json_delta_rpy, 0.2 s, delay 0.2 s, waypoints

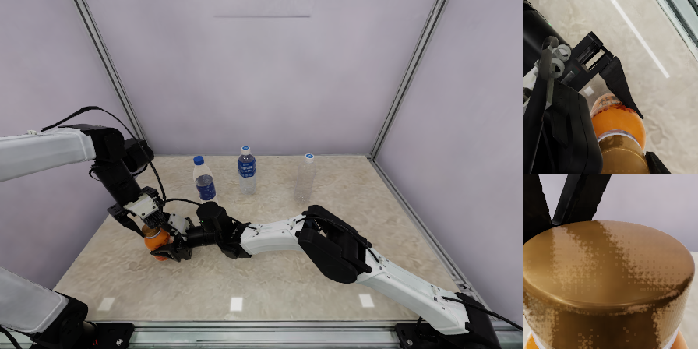R 208 295 75, -9 99 -12, 100 9 -1, 58. L 214 293 144, -21 -25 -95, -80 60 1, 48. Camera -86 2 574, 76 0 -65, 0 -100 0

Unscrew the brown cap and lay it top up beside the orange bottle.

{"right": {"position": {"x": -1.5, "y": 1.2, "z": 2.8}, "rotation": {"roll": 0.9, "pitch": -0.1, "yaw": 0.4}, "grip": 0.44}, "left": {"position": {"x": -4.7, "y": 1.2, "z": 3.7}, "rotation": {"roll": -0.2, "pitch": 0.8, "yaw": -0.7}, "grip": 0.35}}
